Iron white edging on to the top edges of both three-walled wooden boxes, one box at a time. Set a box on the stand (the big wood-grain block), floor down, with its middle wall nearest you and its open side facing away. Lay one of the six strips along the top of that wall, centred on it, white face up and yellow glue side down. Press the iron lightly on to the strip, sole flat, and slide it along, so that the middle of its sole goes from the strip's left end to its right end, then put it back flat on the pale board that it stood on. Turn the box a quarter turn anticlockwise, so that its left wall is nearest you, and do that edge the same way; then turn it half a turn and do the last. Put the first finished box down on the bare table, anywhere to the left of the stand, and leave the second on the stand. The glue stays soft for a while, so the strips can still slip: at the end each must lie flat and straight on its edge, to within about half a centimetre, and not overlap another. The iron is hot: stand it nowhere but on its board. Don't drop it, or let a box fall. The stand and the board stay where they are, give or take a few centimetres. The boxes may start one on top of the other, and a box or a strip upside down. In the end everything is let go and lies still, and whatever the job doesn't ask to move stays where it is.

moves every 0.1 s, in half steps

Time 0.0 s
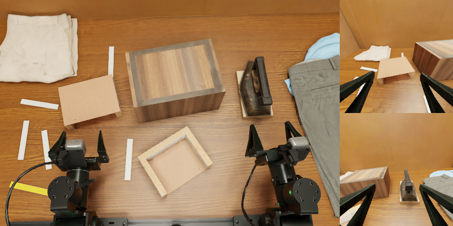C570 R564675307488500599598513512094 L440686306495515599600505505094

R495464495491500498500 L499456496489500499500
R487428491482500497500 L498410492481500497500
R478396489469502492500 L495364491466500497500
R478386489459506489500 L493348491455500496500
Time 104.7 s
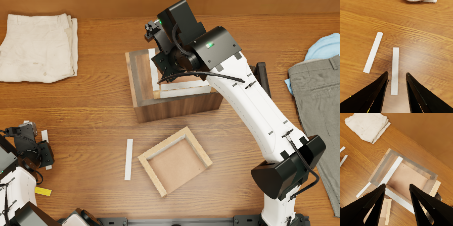C570 R499659345466585541574497568053 L401715302486584553596499527038

R519484457507404510505
R517498456509404516500
R513512463508404523500
R508522469508404529500
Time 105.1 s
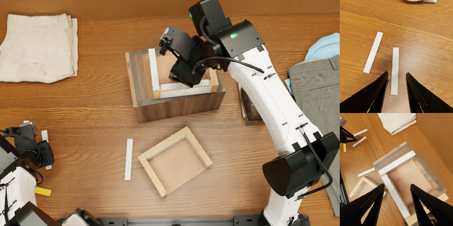C570 R504664341448584519539503592056 L401715302486584553596499527038

R505502474516408533500
R501494483522412533500
R499506482516428529500
R497508482513444525500
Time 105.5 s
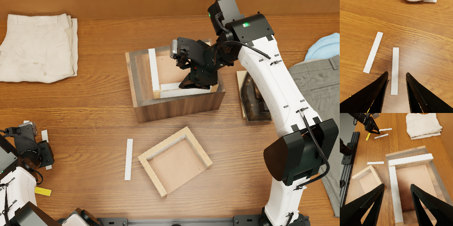C570 R507669337436576497502506600056 L401715302486584553596499527038

R492498488512464520500
R493488496511478516500
R494484500509488510500
R496486501506494507500
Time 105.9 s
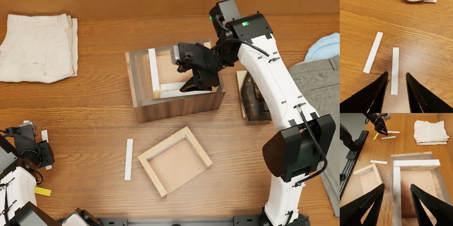C570 R507670336432573491490503599056 L401715302486584553596499527038

R497488505504496505500
R497488505504498505500
R497488505504498505500
R499490504
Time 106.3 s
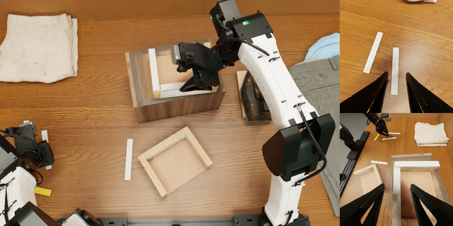C570 R506669336431572491489502599056 L401715302486584553596499527038

R499492502
R501496502
hold
hold
R501508496504500501500
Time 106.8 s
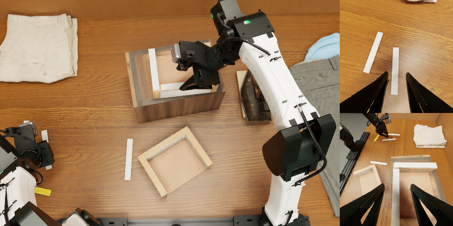C570 R506668337430571492488500599056 L401715302486584553596499527038

R502516491507500502500
R504536484
R507538479
R506542484499500498500
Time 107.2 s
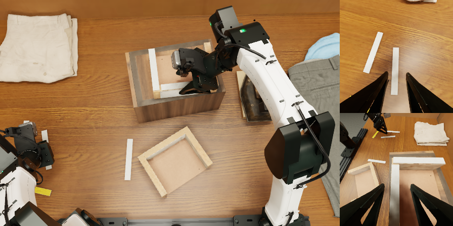C570 R506676337430571492488500599056 L401715302486584553596499527038

R504548486495500497500
R505530488
R503518489
R504510491
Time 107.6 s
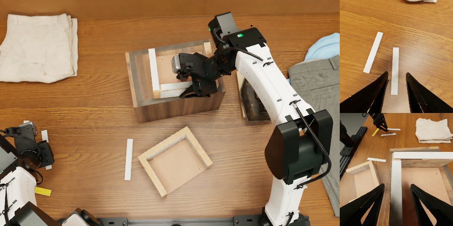C570 R506680336431571491488501599056 L401715302486584553596499527038

R504508491
R504508491
R504508491
R502502493
R501498496
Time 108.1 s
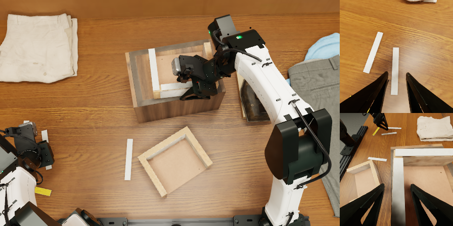C570 R507682335431572490488503599056 L401715302486584553596499527038

R501494498
R501492498
R500490500
R500492500
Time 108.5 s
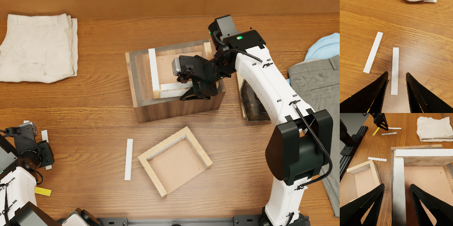C570 R507682335431571490488502599056 L401715302486584553596499527038

hold
hold
hold
hold
R500500500502500499460
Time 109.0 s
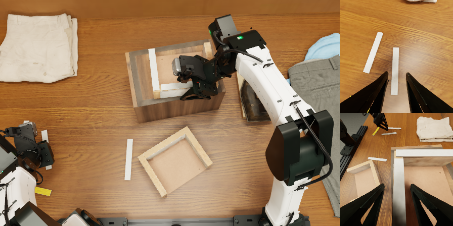C570 R507681335431572491488502599046 L401715302486584553596499527038

R500498500502500499460
R500500500500500500465
R499500498498500501482
R499500498498500501483
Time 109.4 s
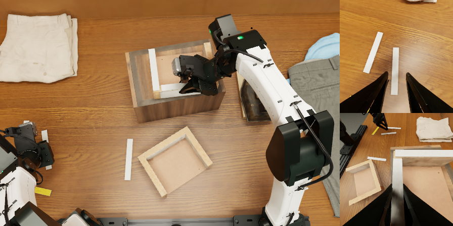C570 R507681335431572491488501599018 L401715302486584553596499527038

R499500498498500501483
hold
R497460505505500503490 L493518504
R494420514509500504490 L486536508
R490390517516510506490 L491552505
R482376524524518512490 L502558499
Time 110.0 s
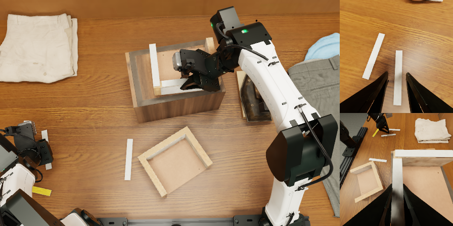C570 R507674336432573494491500600018 L398719305485583554596500527038

R478422517511540509490 L508550498
R468456511504558507490 L507540496
R464478504493572506490 L509526495
R468494505483582505490 L509516495
